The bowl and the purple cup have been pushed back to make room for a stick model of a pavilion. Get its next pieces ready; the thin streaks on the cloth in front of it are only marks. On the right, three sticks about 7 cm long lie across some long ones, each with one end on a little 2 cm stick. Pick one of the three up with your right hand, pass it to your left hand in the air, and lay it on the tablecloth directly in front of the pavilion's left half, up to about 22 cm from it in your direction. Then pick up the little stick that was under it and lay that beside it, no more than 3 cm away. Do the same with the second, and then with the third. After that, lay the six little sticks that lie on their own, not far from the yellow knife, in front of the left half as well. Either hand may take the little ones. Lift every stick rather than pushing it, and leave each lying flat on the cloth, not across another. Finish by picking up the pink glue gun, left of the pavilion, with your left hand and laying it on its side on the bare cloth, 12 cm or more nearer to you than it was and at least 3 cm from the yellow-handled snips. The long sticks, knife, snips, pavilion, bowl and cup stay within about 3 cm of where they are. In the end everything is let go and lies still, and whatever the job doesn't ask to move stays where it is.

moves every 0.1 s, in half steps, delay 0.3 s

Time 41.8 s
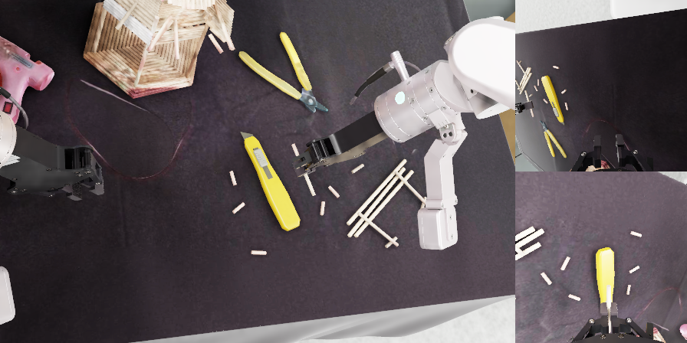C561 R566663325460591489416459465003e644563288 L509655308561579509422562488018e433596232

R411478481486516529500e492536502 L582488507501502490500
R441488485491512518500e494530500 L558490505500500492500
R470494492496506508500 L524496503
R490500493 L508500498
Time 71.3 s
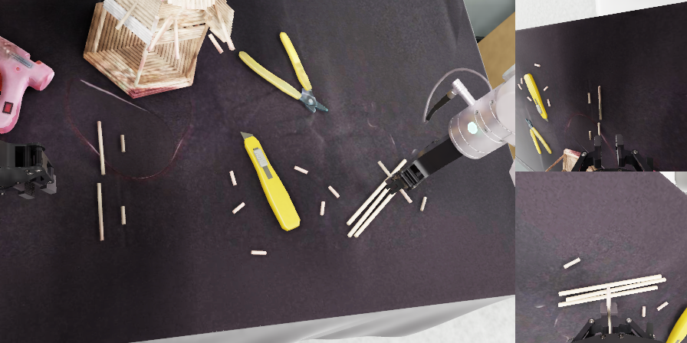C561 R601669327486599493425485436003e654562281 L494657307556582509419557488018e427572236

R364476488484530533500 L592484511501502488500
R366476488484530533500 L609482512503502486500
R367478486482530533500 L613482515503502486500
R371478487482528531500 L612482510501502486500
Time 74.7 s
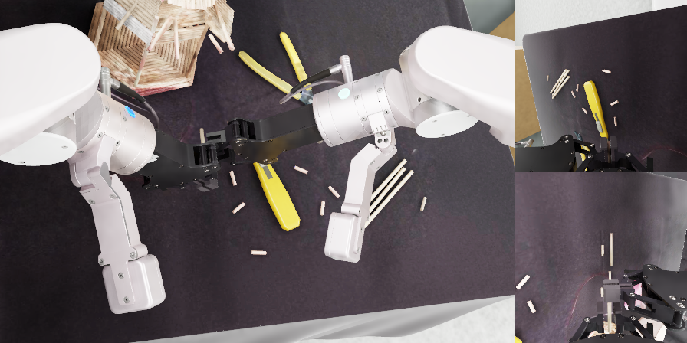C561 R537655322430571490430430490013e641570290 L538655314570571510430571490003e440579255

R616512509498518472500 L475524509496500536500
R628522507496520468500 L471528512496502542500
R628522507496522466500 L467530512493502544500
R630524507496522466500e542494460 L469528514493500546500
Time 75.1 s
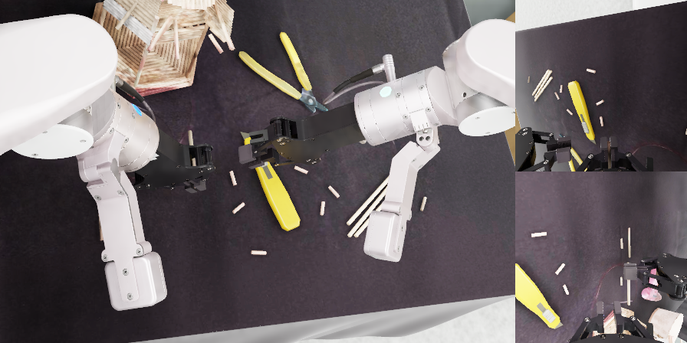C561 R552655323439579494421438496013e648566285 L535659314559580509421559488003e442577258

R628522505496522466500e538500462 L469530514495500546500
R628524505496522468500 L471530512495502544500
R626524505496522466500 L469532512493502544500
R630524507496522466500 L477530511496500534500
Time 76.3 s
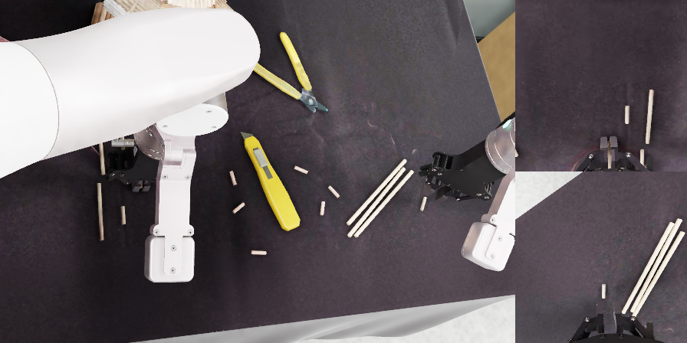C561 R622670327500600500406500535013e662562272 L522677318501600500401501486003e465575275

hold
hold
R500514496 L500498500500500500514
R498530492500502500500 L500498500500500500508
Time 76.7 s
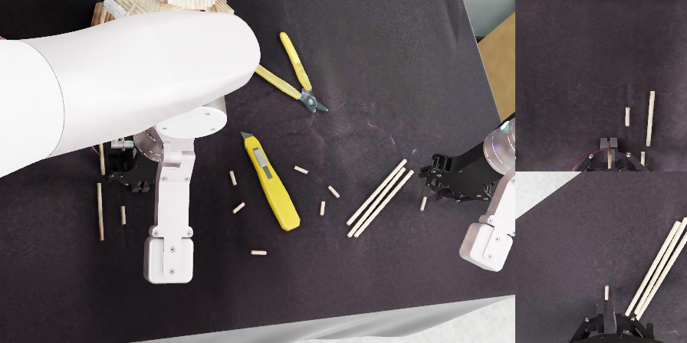C561 R622671327501600500406501535013e662564272 L521677318500600500401500486003e465574275

R497534490 L500490500
R496530492 L496482498
R498518496 L478464491503500488506
R498512498 L461450486503500474507
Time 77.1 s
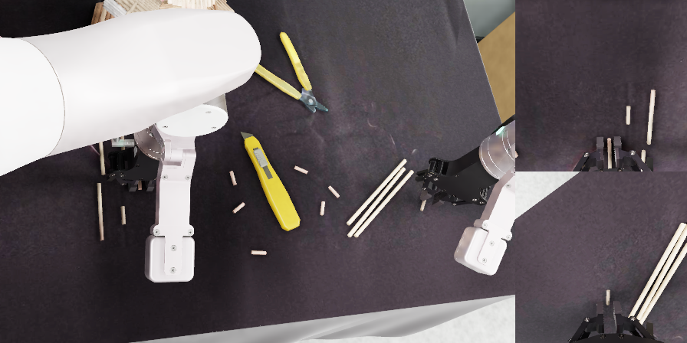C561 R622674326500600500407500536013e662565273 L521677319501600500401501486012e464573275

R498506500 L425444476506498458505
R498506500 L408442467509498446500
R500504500 L394446460507496444500
R500504500 L398448462507496446500
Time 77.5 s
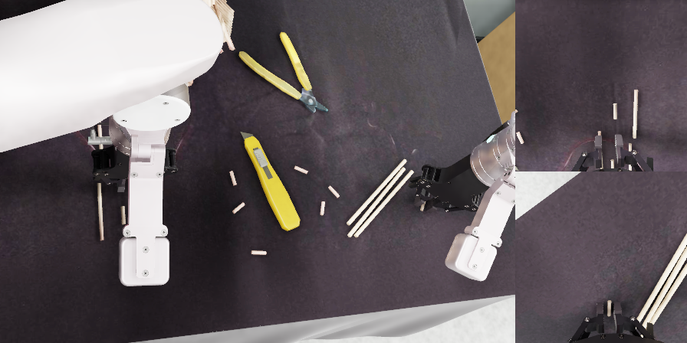C561 R622677325501600500407501536013e661566273 L517670316514599502402514487017e453570268

R500504500500502500495 L422462471506496460500
R500506498500502500495 L443478479503496474500
R498506498500500502495 L474488493501498488500
R496504498500500502495 L486498499
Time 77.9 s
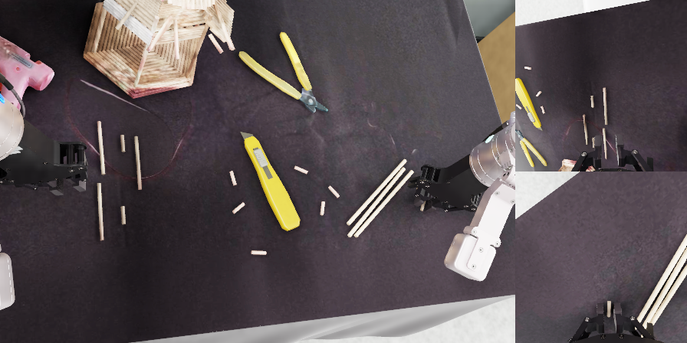C561 R622678325501600500407501536011e661566274 L499659309550586507414550489018e431569244

hold
hold
hold
R498492498
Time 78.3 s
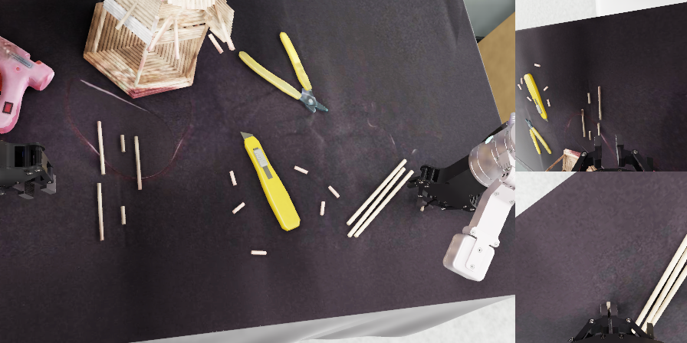C561 R622678326500600500407500536003e661566274 L494657307557582508419557488018e427569237

R494484498500500500507
R466468500500494500500
R440458503502490502500
R395456506504486504500
R374460503504482502500
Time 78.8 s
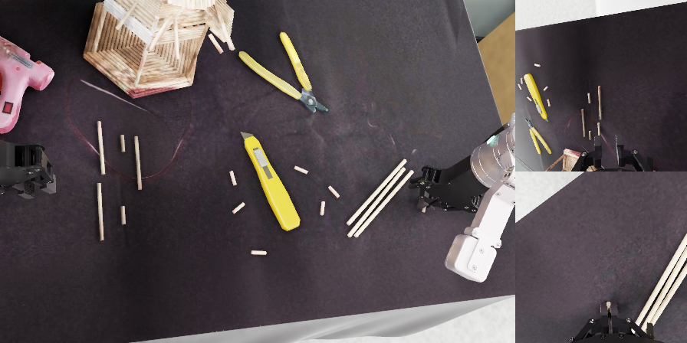C561 R621676325501600499407501536003e661566274 L494657307556582508419557488018e427569237

R356466502504478504500
R356472502504478504500
R358482500504480502500
R356490500504480502500
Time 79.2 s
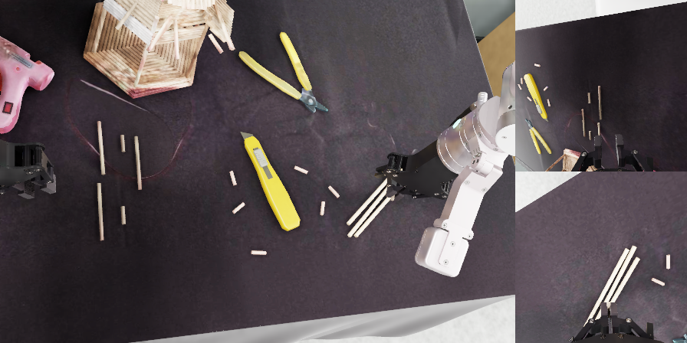C561 R602669325499600501404499527003e655564280 L494657307556582508419557488018e427569237

R358496500504480502500
R358498500504480504500
R358502498502480504500
R358506498502480502500
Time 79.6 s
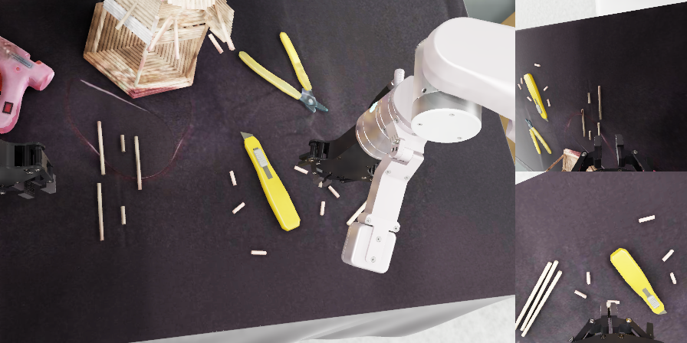C561 R574666325497600503401497514003e639565291 L494657307556582508419557488018e427569237

R358514498502480502500
R358520498502480502500
R368528498504482502500
R376528499504484504500
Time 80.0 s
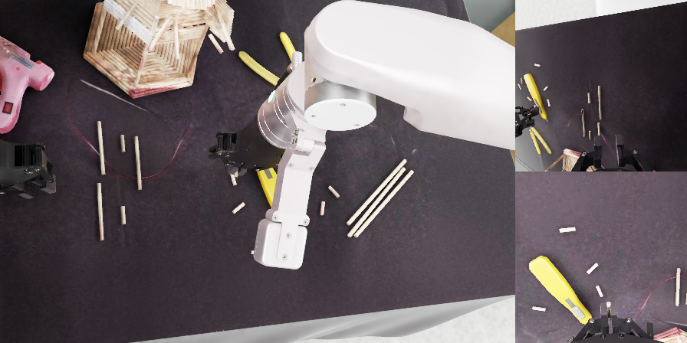C561 R546667325495600505400495500003e618569298 L494657307556582508419557488018e427569237

R414530497502488502500
R446530501500494500500
R478526503
R492518500
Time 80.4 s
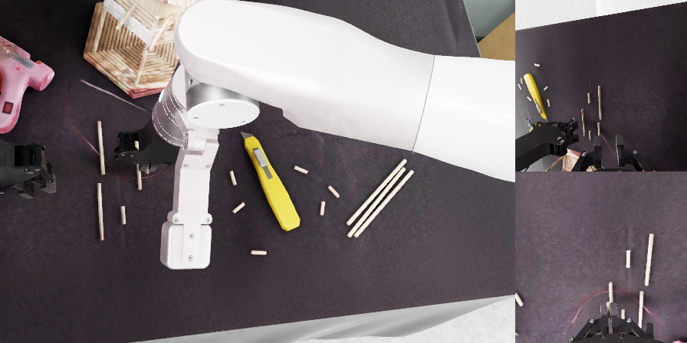C561 R521673324492600506401493487003e596575297 L494657307556582508419557488018e427569237

R500508500
Re506510498
Re506510498
hold
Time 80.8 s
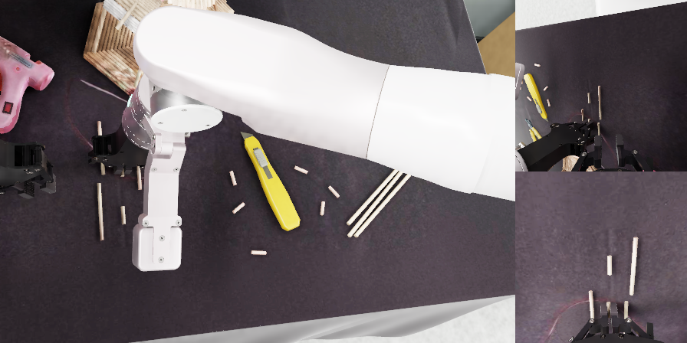C561 R516677325493600505401493486003e589579295 L494657307556582508419557488018e427569237

hold
hold
hold
R500498502502500500514
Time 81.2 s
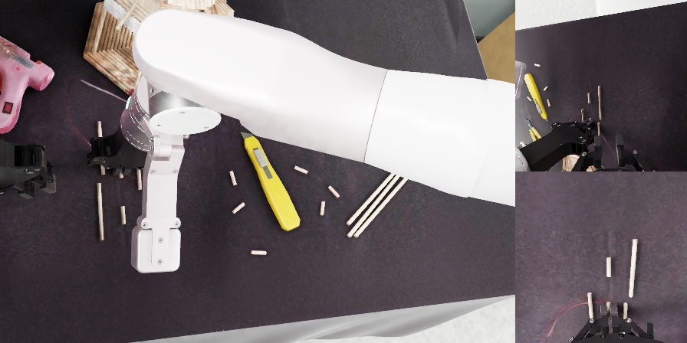C561 R516678324493600505401493486003e589580295 L494657307556582508419557488018e427569237

R500496502502500500508
R504488500500498500505
R508482500
R534466504498496500500
R560456503498492498500
R603464512496488494500
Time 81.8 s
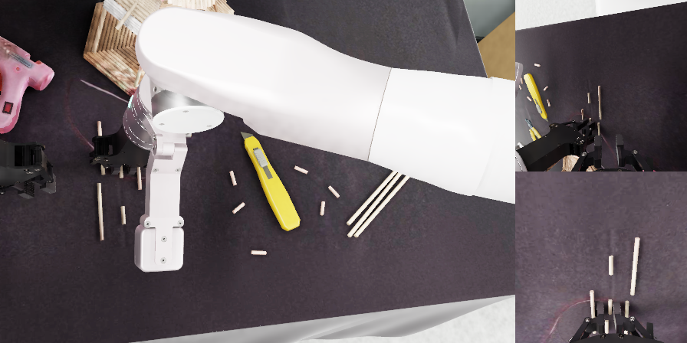C561 R517676325493600506401494485012e591579296 L494657307556582508419557488018e427569237

R626476509494484492500
R628494511494486492500
R608502508496486494500
R566508502498490496500
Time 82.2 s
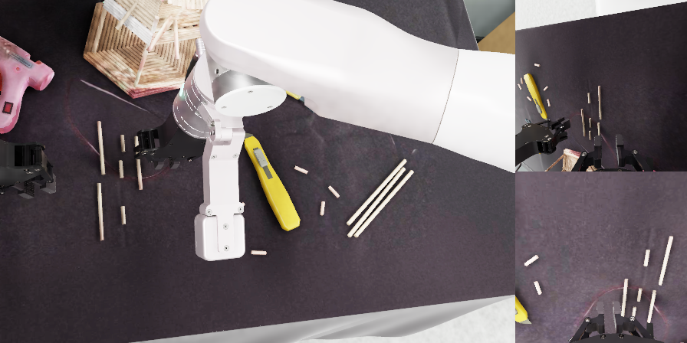C561 R532670326496600503402496478012e603573298 L494657307556582508419557488018e427569237

R534508500
R508504496
hold
hold
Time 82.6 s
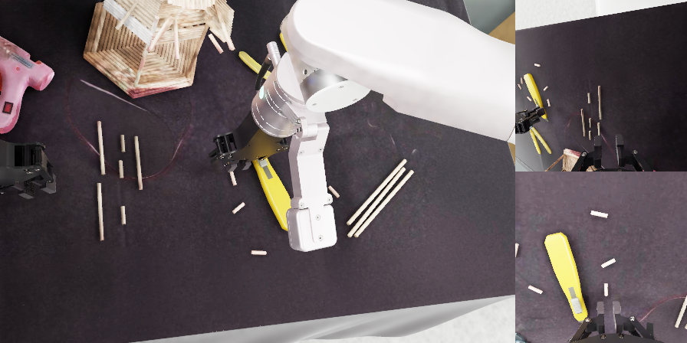C561 R551670328500600500404500471012e616570298 L494657307556582508419557488018e427569237

R496500496
R496500498
R498500498
hold
R500516494
R500532492
R503536488
R500530494
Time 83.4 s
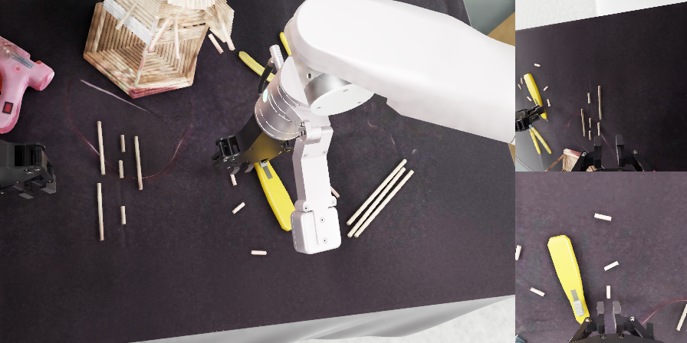C561 R551671327500600501404500471012e617571298 L494657307556582508419557488018e427569237

R500520498
R500512500
R500506502
R500504502
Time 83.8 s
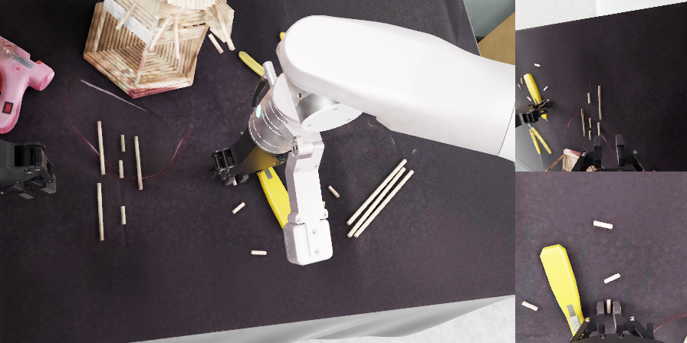C561 R552677326500600500405500470012e616573298 L494657307556582508419557488018e427569237

R500506500
R500506500
R502506500500500498495
R502508498498500498495
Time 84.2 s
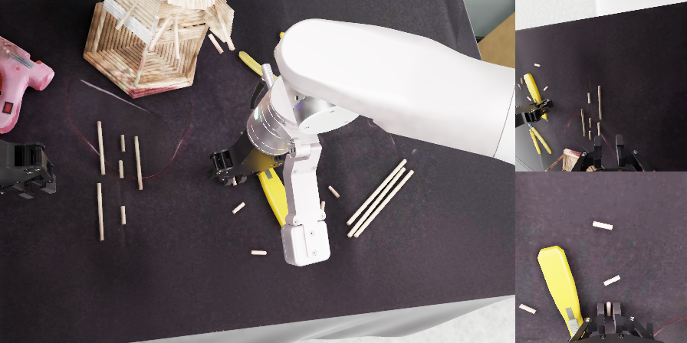C561 R551677326500600500404500470011e616574298 L494657307556582508419557488018e427569237

R500506498498500500495
R500504498
R500504498
R500504496
R500504496500500500507
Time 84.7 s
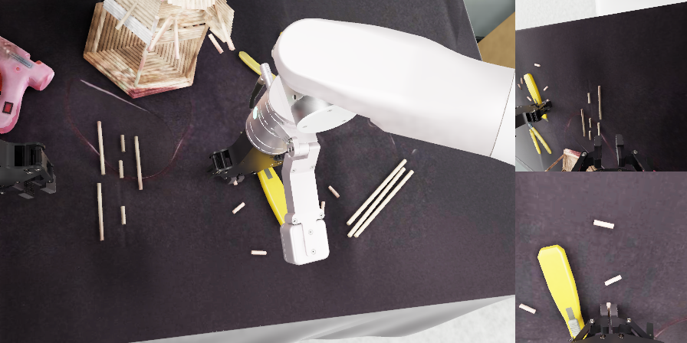C561 R552678326500600500405500470003e615574298 L494657307556582508419557488018e427569237

R500504498
R500504498
R500504496
R500504496
R500504498
R500504498
R500504496
R500504496
R498494496
R496484496
R470466492498504502500
R446450491500508504500
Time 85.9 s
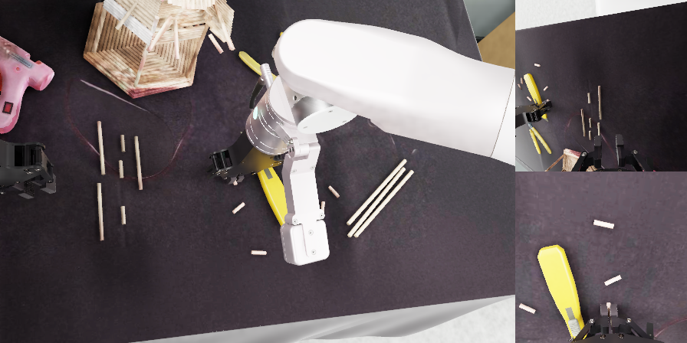C561 R552678326500600500405500470003e615574298 L494657307556582508419557488018e427569237

R403458480502512506500
R379472473500514506500
R374498469498514508500
R385520471498514508500
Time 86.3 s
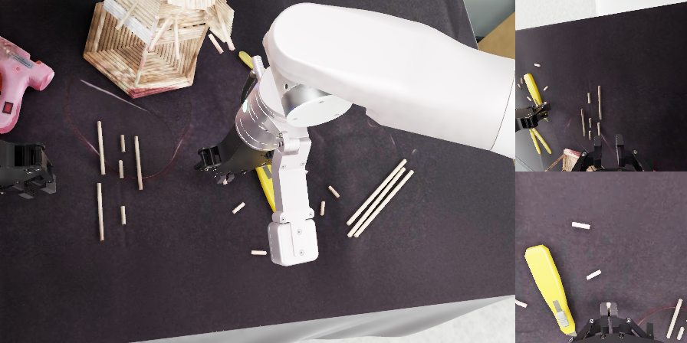C561 R544672324499600500403499475003e612573298 L494657307556582508419557488018e427569237

R421534477498510504500
R449536485500506502500
R478528497
R494520500
